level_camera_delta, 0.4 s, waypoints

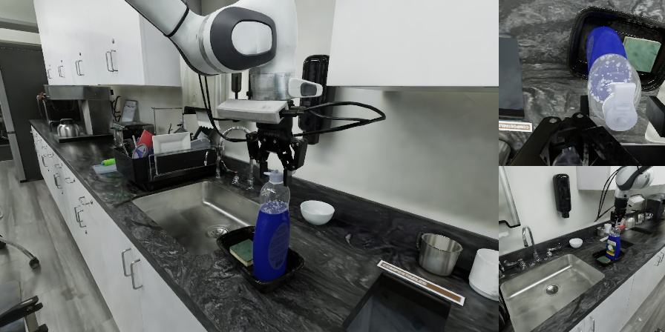R 63 177 517, 9 99 8, -75 1 66, 60. Camera 437, 1 28 96, 100 -3 0

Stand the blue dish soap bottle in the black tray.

R485447489500500500514
